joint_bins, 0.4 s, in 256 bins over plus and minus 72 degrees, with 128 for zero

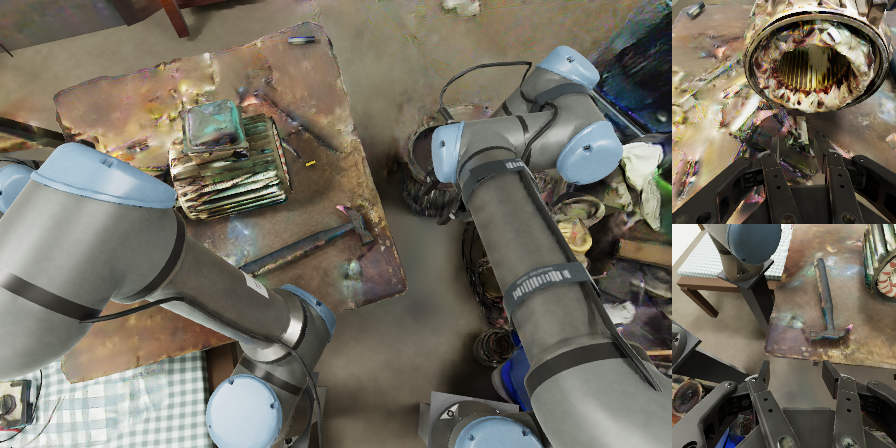R joints -75 -96 -111 -84 125 -114, 390 -66 175, -43 48 -76, 83 55 -13, 60. L joints -19 -111 -105 -83 60 138, 393 523 81, 33 -57 -75, -87 -50 0, 42. Camera 76 2 975, 31 12 -94, 15 -99 -8

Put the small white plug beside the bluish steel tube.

128 128 128 128 128 128 174 130 129 126 127 128 130 123
